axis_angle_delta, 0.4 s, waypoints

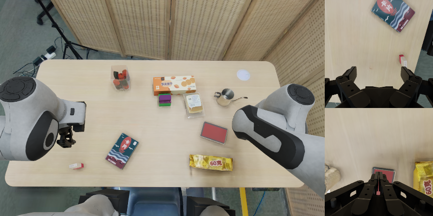R 395 -345 142, 1 1 -100, -99 14 0, 1. L 300 333 229, -2 10 -99, -99 -17 0, 85. Camera 161 -7 872, 37 2 -93, 9 -100 1

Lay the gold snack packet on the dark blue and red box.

right position: -0.7 -6.1 5.2; rotation: -0.16 0.14 0.98 4.5; gripper: 0.0
left position: 1.1 -7.6 -1.5; rotation: 0.95 0.00 -0.32 2.1; gripper: 8.5
